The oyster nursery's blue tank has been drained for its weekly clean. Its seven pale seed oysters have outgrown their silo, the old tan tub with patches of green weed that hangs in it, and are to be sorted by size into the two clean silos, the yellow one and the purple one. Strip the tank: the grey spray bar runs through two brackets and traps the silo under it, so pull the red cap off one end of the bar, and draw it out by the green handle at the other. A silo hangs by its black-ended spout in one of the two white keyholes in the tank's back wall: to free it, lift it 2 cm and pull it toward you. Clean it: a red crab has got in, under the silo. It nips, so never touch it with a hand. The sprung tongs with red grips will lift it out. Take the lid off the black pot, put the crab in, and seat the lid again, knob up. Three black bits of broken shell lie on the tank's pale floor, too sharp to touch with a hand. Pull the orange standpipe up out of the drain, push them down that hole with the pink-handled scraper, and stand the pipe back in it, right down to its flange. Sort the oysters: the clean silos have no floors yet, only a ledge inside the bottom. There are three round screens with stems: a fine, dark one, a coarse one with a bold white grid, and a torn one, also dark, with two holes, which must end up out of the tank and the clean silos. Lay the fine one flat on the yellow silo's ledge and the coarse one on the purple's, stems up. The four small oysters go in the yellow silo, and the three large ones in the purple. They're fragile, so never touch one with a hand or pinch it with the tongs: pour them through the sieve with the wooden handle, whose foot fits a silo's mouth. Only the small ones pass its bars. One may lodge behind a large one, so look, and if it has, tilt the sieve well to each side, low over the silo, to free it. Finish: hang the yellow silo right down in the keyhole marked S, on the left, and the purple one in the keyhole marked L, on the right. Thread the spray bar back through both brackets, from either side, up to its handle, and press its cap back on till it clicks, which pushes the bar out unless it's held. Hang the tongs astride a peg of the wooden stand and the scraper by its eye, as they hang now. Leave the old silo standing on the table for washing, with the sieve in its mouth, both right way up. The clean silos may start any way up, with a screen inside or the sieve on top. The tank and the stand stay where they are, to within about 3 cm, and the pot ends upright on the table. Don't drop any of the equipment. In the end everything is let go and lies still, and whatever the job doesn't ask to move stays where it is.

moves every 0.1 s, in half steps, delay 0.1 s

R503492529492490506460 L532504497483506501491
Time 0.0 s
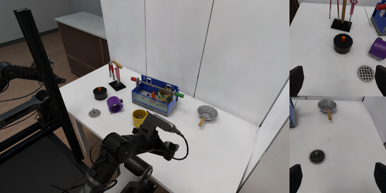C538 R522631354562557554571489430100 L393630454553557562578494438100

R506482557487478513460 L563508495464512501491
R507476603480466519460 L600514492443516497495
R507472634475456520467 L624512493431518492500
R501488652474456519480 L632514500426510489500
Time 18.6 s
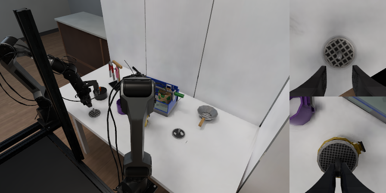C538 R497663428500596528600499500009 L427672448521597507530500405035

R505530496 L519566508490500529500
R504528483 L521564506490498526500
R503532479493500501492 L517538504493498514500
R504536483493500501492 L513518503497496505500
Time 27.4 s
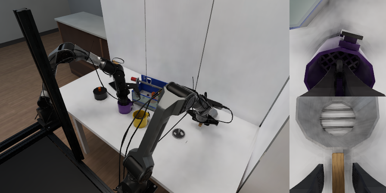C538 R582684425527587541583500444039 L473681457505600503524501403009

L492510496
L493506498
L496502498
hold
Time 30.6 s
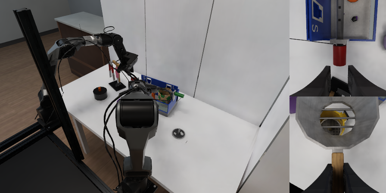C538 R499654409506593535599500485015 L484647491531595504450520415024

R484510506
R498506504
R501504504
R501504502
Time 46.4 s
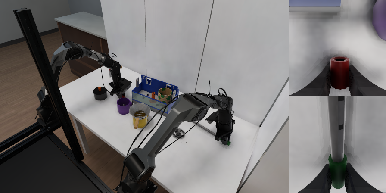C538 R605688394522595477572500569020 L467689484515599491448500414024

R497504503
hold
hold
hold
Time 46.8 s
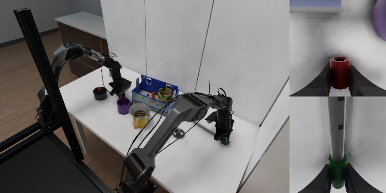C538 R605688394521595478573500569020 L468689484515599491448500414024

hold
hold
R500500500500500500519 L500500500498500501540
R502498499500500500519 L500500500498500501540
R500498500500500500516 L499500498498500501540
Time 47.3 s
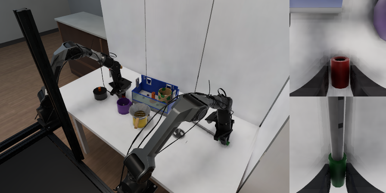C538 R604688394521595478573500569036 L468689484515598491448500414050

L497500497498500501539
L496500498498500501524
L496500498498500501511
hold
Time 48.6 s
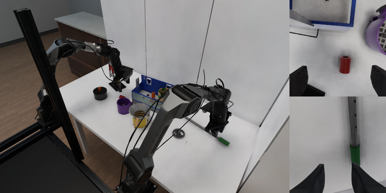C538 R588671394514599495584491554037 L474664483524597493458504409088

R372408486569560511500 L594398469513432469500
R372406486570560512500 L613440467514426460500
R372406486570560512500 L631460467515424449500
R373406488570562512500 L643474447506432438500
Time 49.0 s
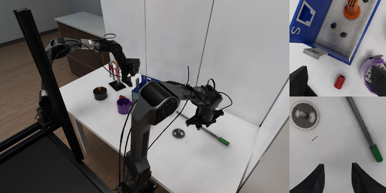C538 R563653391512594532598483514037 L491650476539591513499515401088

R373406488570562512500 L648486425498440432500
R378408487568560514500 L643510413494448433500
R383410488566558513500 L629524417493456438500
R426442492545538510500 L592520439494470455500
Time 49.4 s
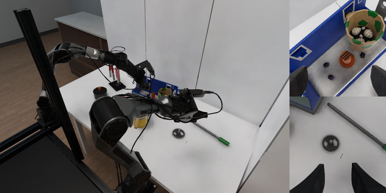C538 R544639389520580557598489481037 L511651466557577529533511406088

R448458494533528509500 L568516454495480465500
R455466496525520505500 L559508462499486470500
R466480497516516507500 L544496474499492477500
R483490498509510505500 L530492480500500484500
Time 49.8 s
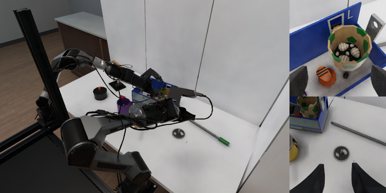C538 R534631388528568568593498464037 L521656460564567538549503413088

L518486485501506492500
R502504499 L514484489502506493500
R502504499 L514486489501506494500
R502504499 L512486490501506494500
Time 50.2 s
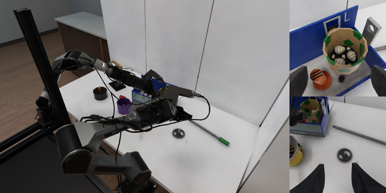C538 R533629388529566569592500461037 L522656459566565539549502413088

R503502497 L511488488501504494500
L506494492
L503496495
hold
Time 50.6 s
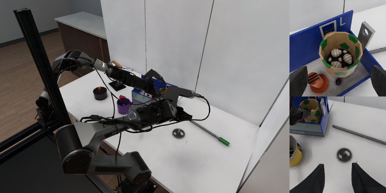C538 R533630388529567569592500461037 L524655458568563538548501412088

hold
hold
L515514511
L532528523
L545540530
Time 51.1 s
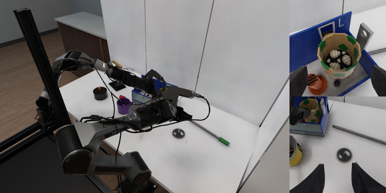C538 R533630388529567569592500461037 L525656457569563537548500412088

L546548534
L538546533
L533538527
L518524519
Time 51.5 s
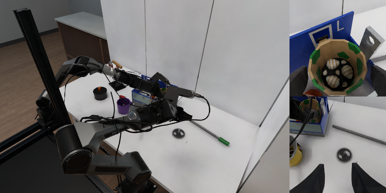C538 R533630388529567569592500461037 L533663462568563537548501412088

L507512512
L501504507
L499500506
L499502506
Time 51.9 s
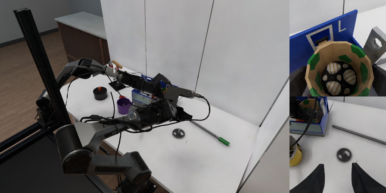C538 R533630388529567569592500461037 L535665463568563537548501412088

L498502504
L500502503
hold
hold
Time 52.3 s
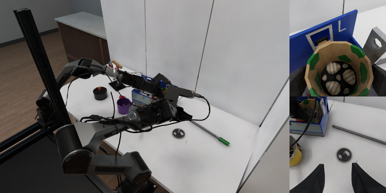C538 R533630388529567569592500461037 L535665463568563537548500412088

hold
hold
hold
L498500501500500500460
L500502500500500500460
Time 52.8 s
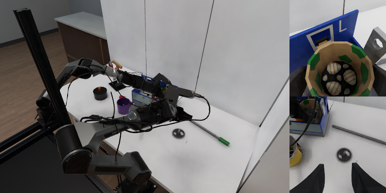C538 R533630388529567569592500461037 L535665463568563537548500412078

L500500500500500500460
L499500498500500500460
L500500500500500500460
L502490499499500498490
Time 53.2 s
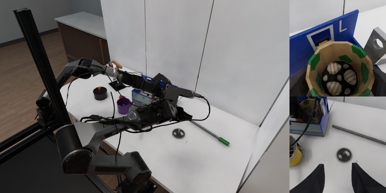C538 R533630388529567569592500461037 L535665463568563537548500412078

L505478496500502497490
L503472495
L503464497
L503460497
L502456499
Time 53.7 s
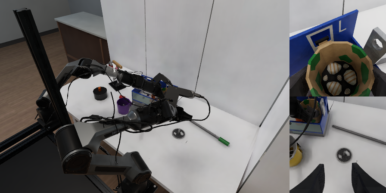C538 R533630388529567569592500461037 L535665463568564536547500412078

L500458497500498497490
L497464497499498498490
L500464497
L500466497
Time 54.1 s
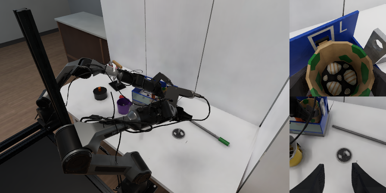C538 R533630388529567569592500461037 L534664463567565536547500412078

L500466497
L500466497
L500466497
L500466497
L500468497
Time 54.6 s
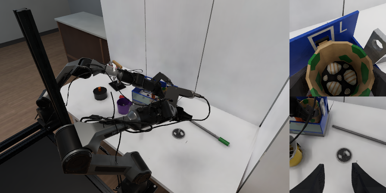C538 R533630388529567569592500461038 L534664463567566536547500412078

L500472497
L500482497
L503496497
L503508497
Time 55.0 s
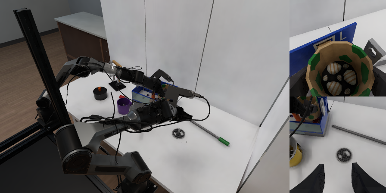C538 R533630388529567569592500461038 L534659463567564537548500412078

L504508499
L504506499
L503506500
L502506499
L502506499
L502506499
L502506499
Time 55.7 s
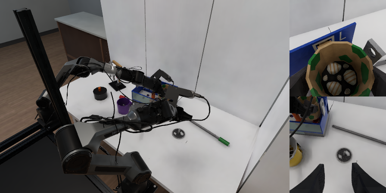C538 R533630388529567569592500461038 L534659463567564537548500412078

hold
hold
hold
hold
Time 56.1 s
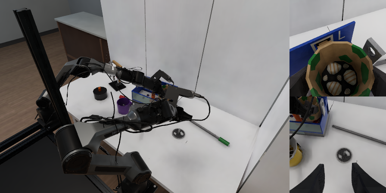C538 R533630388529567569592500461038 L534660463567564536548499412078

hold
L497500500
L495502497
L493502495
L492500494
L495494494
L496494495
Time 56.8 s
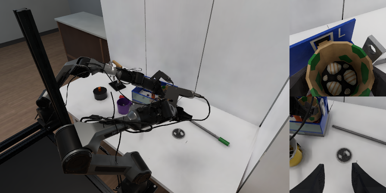C538 R533630388529567569592500461038 L534660462567564536548499412078

L496494498
L496494498
L496494498
L497494497
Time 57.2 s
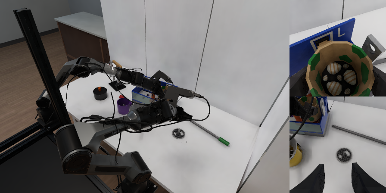C538 R533630388529567569592500461038 L534660462567564536548499412078

L499496498
hold
hold
hold
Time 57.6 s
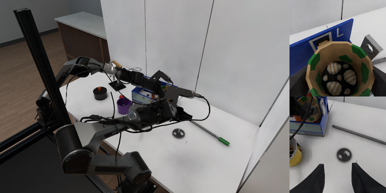C538 R533630388529567569592500461038 L534660462568564536548499412078

hold
L493500495
L490498488499502498490
L490480488
L494462489
L493444479488508495490
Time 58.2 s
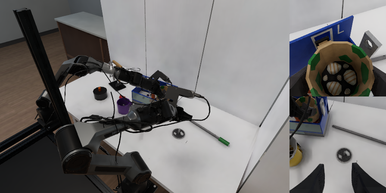C538 R533630388529567569592500461038 L532659461568564536548499412078

L487438472478512495490
L473448439457518486490
L463460411444522476490
L454470382435516463490
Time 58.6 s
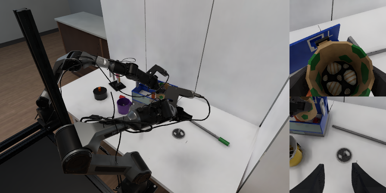C538 R533630388529567569592500461038 L528649454572566522541485410078

L452468366435510455490
L459474368442500455490
L475476407458496465490
L474482418464488465490
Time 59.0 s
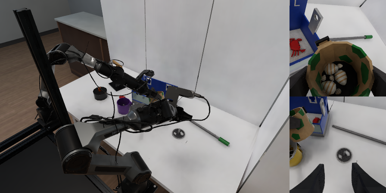C538 R533630388529567569592500461038 L519647430585553496530446421078

L472500425470478470490
L467518419473470470490
L473526436485470479490
L480528460493472485490
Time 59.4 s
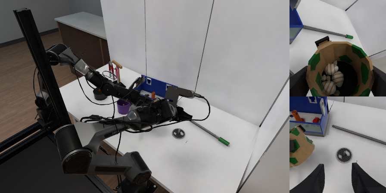C538 R533630388529567569592500461038 L514648417591542497529432432078

L494522489499480493490
L501514507502486496490
L503508513503490497490
L503504513503492497490
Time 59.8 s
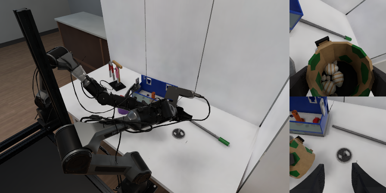C538 R533630388529567569592500461038 L512650413592538503532429437078

L503506510503494497490
L503506510
L504506507
L502504506
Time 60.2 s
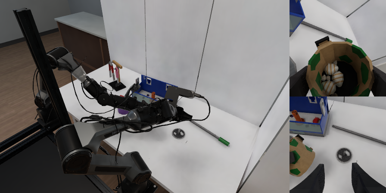C538 R533630388529567569592500461038 L512651414593537505532429437078

hold
hold
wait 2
L501498507486490496490
L499498514472478495490
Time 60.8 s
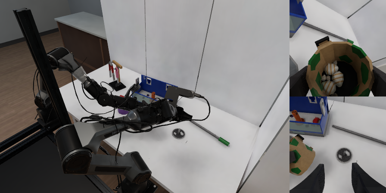C538 R533630388529567569592500461038 L512651414593537507533430437078

L498498520460468492490
L497498521451462491490
L496496524447460489490
L498494523447460486490
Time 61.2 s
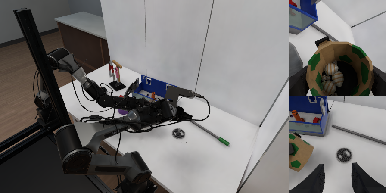C538 R533630388529567569592500461038 L511651417592536516539418458078

L498494523449460485490
L497496521449460482490
L497500521449460482490
L495500522449460480490
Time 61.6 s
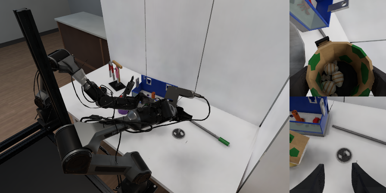C538 R533630388529567569592500461038 L511651422589534529537407495078

L494500521449462480490
L492500519451464478490
L494500515455466480490
L496500514459468479490
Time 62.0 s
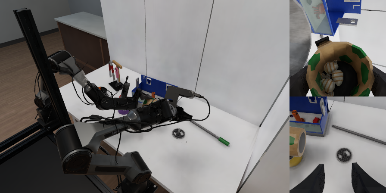C538 R533630388529567569592500461038 L509651425586533539526406522078

L495500509463472481490
L494500508465476480490
L494500508466476481490
L494498508468476480490
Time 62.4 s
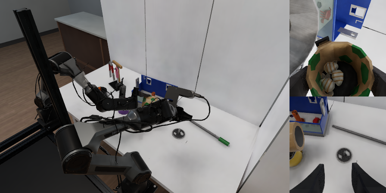C538 R533630388529567569592500461038 L508651428582533547509411545078

L495498507468476480490
L495498507469478479490
L494500505468478477490
L493502504468478477490
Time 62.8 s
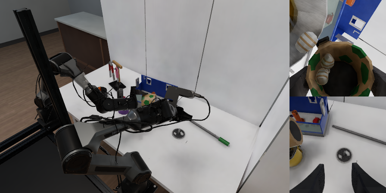C538 R533630388529567569592500461038 L507651430578532554492420559078

L493502504468478477490
L493502504470478476490
L494502502470478476490
L494502502470480476490
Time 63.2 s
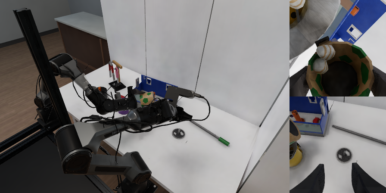C538 R533630388529567569592500461038 L505651432574531559474432568078

L494502499470480476490
L494504499470482476490
L494504499470482473490
L494504499470482473490
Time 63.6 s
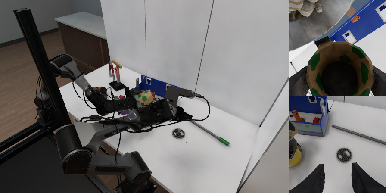C538 R533630388529567569592500461038 L504650433571531563459446573078

L494504499471482475490
L495504497474484478490
L497506497482490484490
L501506494491496492490
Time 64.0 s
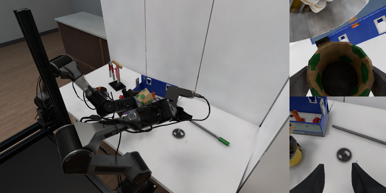C538 R533630388529567569592500461038 L503650433568531566445462574078

L503506495
L503504495
L503504495
L503504495
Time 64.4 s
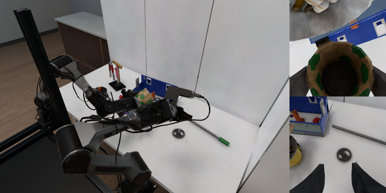C538 R533630388529567569592500461038 L502650434568530567443465574078

L503504495
L503504495
L503502495
L503500495
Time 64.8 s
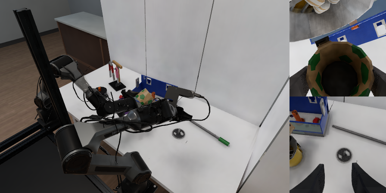C538 R533630388529567569592500461038 L502651433568531567442465574078

L502500496
L503500497
hold
hold
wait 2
